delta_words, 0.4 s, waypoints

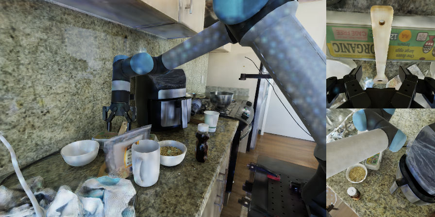R -178 244 608, -1 94 -34, 100 0 -4, 67. Camera 357, 0 25 97, 100 -1 0

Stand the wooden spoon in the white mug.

R left 1 down 56 near 45 tipaway 0 close 21
